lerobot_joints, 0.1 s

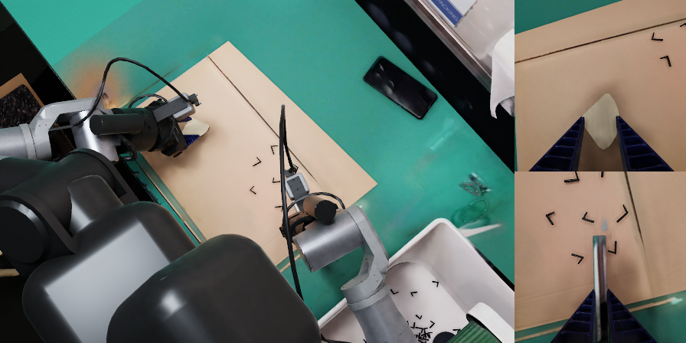R joints -52 -29 63 -106 -48 80 -87, 280 17 50, 6 28 -96, 97 -23 -1, 16. L joints 45 52 -3 -130 28 27 78, 213 327 50, 62 -16 -77, -24 -97 1, 41. Camera 142 7 1149, 11 13 -98, 78 -63 0
{"right_j1.pos": -51.8, "right_j2.pos": -28.8, "right_j3.pos": 63.3, "right_j4.pos": -106.1, "right_j5.pos": -47.8, "right_j6.pos": 80.3, "right_j7.pos": -86.6, "right_grip.pos": 16, "left_j1.pos": 44.6, "left_j2.pos": 52.3, "left_j3.pos": -2.9, "left_j4.pos": -129.6, "left_j5.pos": 28.3, "left_j6.pos": 26.9, "left_j7.pos": 78.2, "left_grip.pos": 40}

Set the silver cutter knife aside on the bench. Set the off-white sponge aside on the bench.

{"right_j1.pos": -53.5, "right_j2.pos": -28.9, "right_j3.pos": 57.9, "right_j4.pos": -97.3, "right_j5.pos": -48.8, "right_j6.pos": 79.0, "right_j7.pos": -83.6, "right_grip.pos": 0, "left_j1.pos": 39.9, "left_j2.pos": 50.3, "left_j3.pos": 2.1, "left_j4.pos": -125.0, "left_j5.pos": 30.5, "left_j6.pos": 31.0, "left_j7.pos": 73.2, "left_grip.pos": 36}
